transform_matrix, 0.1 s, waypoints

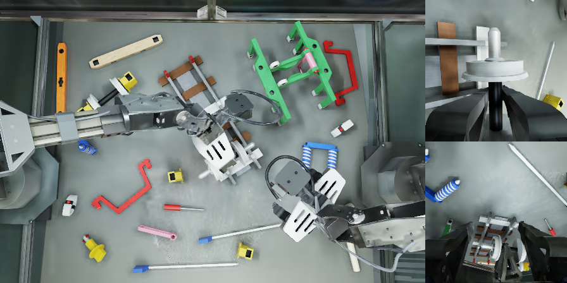R -21 -169 108, 25 32 -91, -76 65 2, 67. L 50 -42 76, -33 -49 -81, -71 -44 55, 10. Camera -4 0 845, 13 -1 -99, 1 -100 1
right matrix: -0.602 -0.758 0.253 -0.021 -0.686 0.652 0.323 -0.169 -0.410 0.021 -0.912 0.108; gripper: 0.067
left matrix: 0.624 -0.708 -0.331 0.050 -0.756 -0.440 -0.485 -0.042 0.198 0.553 -0.809 0.076; gripper: 0.010

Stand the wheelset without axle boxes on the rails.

right matrix: -0.598 -0.760 0.255 -0.021 -0.686 0.650 0.327 -0.169 -0.414 0.021 -0.910 0.109
left matrix: 0.630 -0.690 -0.355 0.042 -0.746 -0.412 -0.523 -0.068 0.215 0.594 -0.775 0.079; gripper: 0.000
